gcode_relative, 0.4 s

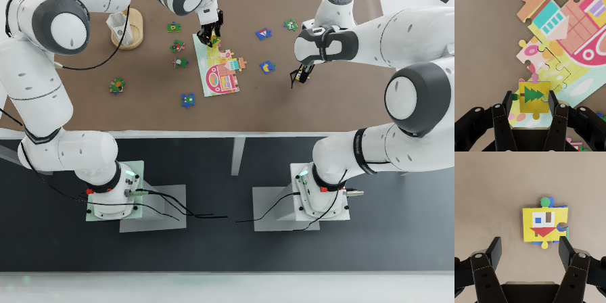R 382 -348 38, -1 -1 -100, 89 -46 0, 67. L 542 15 49, 2 -14 -99, -83 55 -9, 57. Camera -250 -27 913, 33 -1 -94, 0 -100 1

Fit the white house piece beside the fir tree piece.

T1 G91 G1 X0.3 Y0.0 Z0.0 A0.1 B0.3 C-0.1 S67.4
T2 G91 G1 X1.4 Y-14.6 Z-1.1 A-0.6 B-0.2 C-16.5 S46.7
